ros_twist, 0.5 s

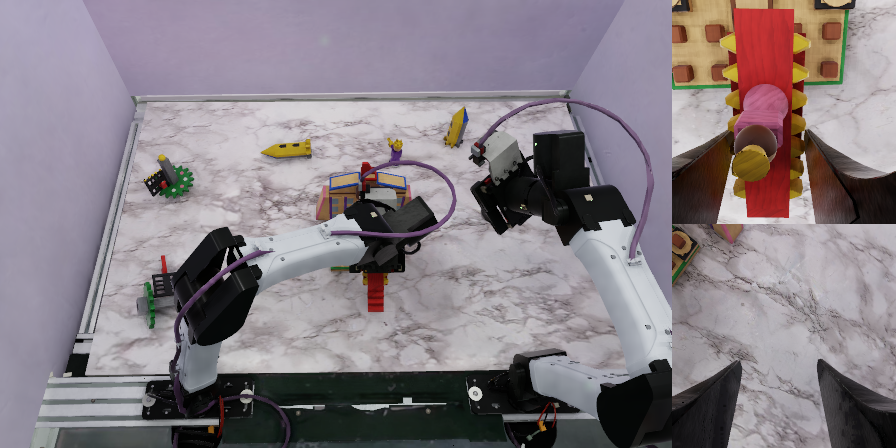R 295 -246 210, 62 28 -73, 60 -77 21, 55. L 239 -33 85, 49 -5 -87, -2 -100 4, 50. Camera -166 52 944, 50 -1 -87, -1 -100 0

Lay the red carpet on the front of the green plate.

right_twist: {linear: {x: 0.000, y: 0.000, z: 0.002}, angular: {x: 0.00, y: 0.00, z: 0.00}}
right_gripper: {position: 0.056}
left_twist: {linear: {x: 0.000, y: 0.000, z: 0.001}, angular: {x: 0.00, y: 0.00, z: 0.00}}
left_gripper: {position: 0.009}
